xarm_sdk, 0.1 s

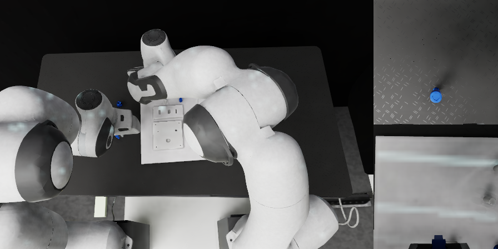R 542 53 89, 0 4 -100, 7 -100 -4, 8. L 357 220 79, -1 1 -100, 4 -100 -1, 34. Camera 15 -39 1057, 35 0 -94, -4 -100 -1
right.set_servo_cartesian([542.4, 53.4, 89.1, -177.6, -0.1, 3.7])
right.set_gripper_position(88)
left.set_servo_cartesian([356.7, 219.5, 79.2, -179.2, 0.8, 2.3])
left.set_gripper_position(366)

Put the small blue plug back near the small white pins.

right.set_servo_cartesian([569.9, 63.4, 55.7, -180.0, 0.2, 3.3])
right.set_gripper_position(0)
left.set_servo_cartesian([357.8, 221.8, 74.5, -180.1, 0.6, 1.7])
left.set_gripper_position(364)
